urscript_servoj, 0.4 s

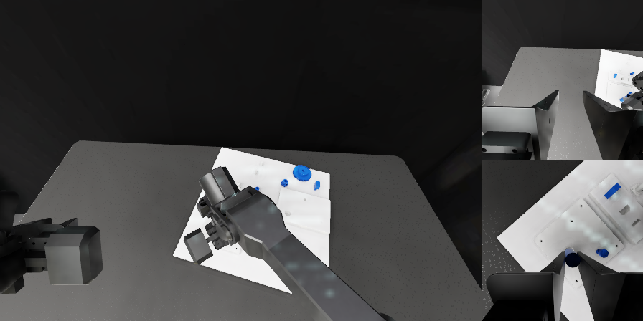R joints 33 127 106 -49 0 0, 429 25 58, 28 19 -94, 54 -84 -1, 13. L joints 1 71 73 -44 0 1, 356 257 270, 76 2 -65, 1 -100 -1, 32. Camera 234 16 581, 62 -6 -78, -2 -100 6
servoj([0.5764, 2.2219, 1.8512, -0.8547, -0.0009, 0.0032]) # right
rq_move(216) # right
servoj([0.0216, 1.2374, 1.2800, -0.7596, -0.0055, 0.0128]) # left
rq_move(160) # left

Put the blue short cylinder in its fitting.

servoj([0.5785, 2.2252, 1.8315, -0.8338, 0.0027, 0.0058]) # right
rq_move(255) # right
rq_move(161) # left
